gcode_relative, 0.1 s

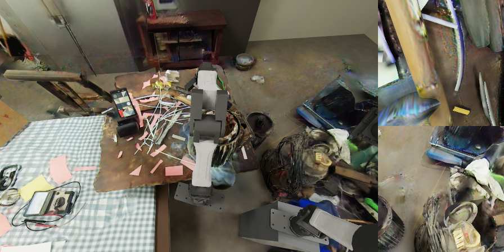R 309 -308 210, 70 -27 -66, -36 -93 1, 47. L 404 218 72, 27 -7 -96, 81 -53 26, 35. Camera -122 191 728, 51 15 -84, 27 -96 -1

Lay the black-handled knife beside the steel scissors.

T1 G91 G1 X0.0 Y0.0 Z0.0 A0.0 B0.0 C0.0 S46.5
T2 G91 G1 X-8.9 Y10.4 Z1.1 A1.0 B0.6 C-3.0 S35.6
